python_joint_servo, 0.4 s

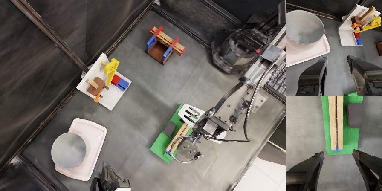R joints 5 6 16 -1 65 2, -23 -90 112, 1 4 -100, 100 5 1, 50. L joints -13 -25 48 61 70 -138, 121 203 199, 76 -33 -56, -6 -90 44, 36. Camera 97 35 766, 12 -14 -98, -77 -64 0
right.servo_j([0.083, 0.101, 0.276, -0.013, 1.138, 0.040])
right.gripper.move(0.050)
left.servo_j([-0.229, -0.437, 0.843, 1.066, 1.221, -2.408])
left.gripper.move(0.036)

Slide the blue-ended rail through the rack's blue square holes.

right.servo_j([0.080, 0.125, 0.274, -0.004, 1.135, 0.027])
right.gripper.move(0.051)
left.gripper.move(0.037)
